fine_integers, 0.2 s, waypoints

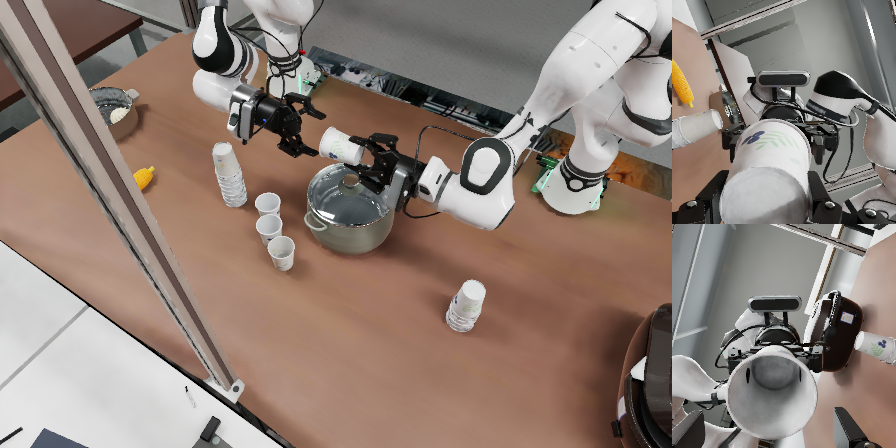R 485 -38 374, -1 100 -3, 34 -2 -94, 89. L 491 48 375, 2 -100 1, -34 0 94, 56. Camera 1142 422 1090, -51 -33 -80, -53 85 -1
48532,-3795,37395,-15779,-2898,-2629,8934,49081,4815,37488,15516,-2581,2879,5624

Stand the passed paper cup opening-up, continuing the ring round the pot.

49408,-1094,37488,-15612,-2810,-2639,8958,49087,4825,37496,15521,-2580,2861,1647
